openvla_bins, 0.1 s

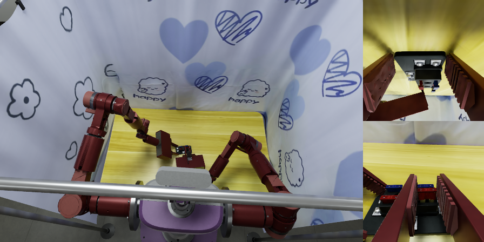R 35 170 1321, -13 -70 70, 99 -10 9, 18. L -33 184 1342, 62 34 70, -10 -86 51, 49. Camera 1270, 2 -50 -86

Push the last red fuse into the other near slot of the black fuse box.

127 129 128 129 127 128 0 128 128 128 128 128 128 22
